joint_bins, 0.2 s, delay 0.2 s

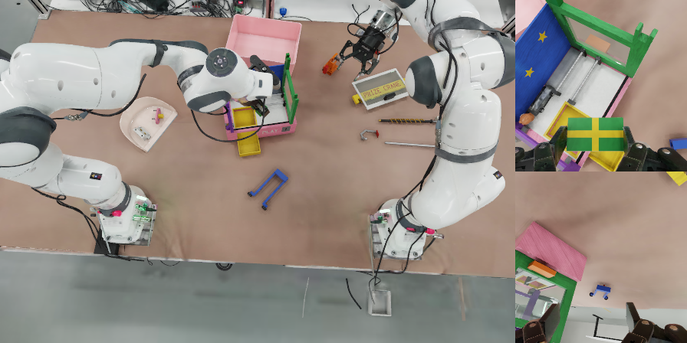R joints 30 37 -31 -88 47 76 16, 507 -304 209, -61 47 -63, -48 -86 -18, 71. L joints -8 -4 -52 -134 11 151 -21, 318 33 261, 29 -22 -93, -72 -70 -5, 59. Camera -207 10 1090, 32 1 -95, 5 -100 1

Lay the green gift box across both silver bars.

127 132 127 133 117 129 114 215 131 144 130 135 135 130 148 62
